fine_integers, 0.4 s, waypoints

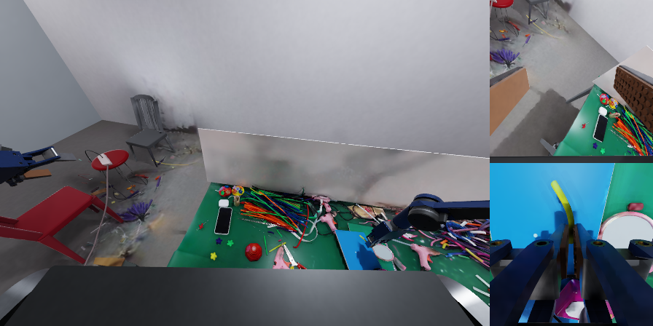R 296 -572 78, 0 0 -100, 8 -100 0, 4. L 336 525 511, 77 1 -64, 34 -85 41, 75. Base. Camera 16 -1 822, 74 0 -68, 1 -100 1
29552,-57151,7770,-31351,-1287,7,450,33602,52487,51068,25468,7346,12053,7540,0,0,0

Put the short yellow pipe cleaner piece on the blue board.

29470,-57060,5611,-31348,-1277,9,0,33599,52471,51066,25464,7343,12070,7540,-1,0,0
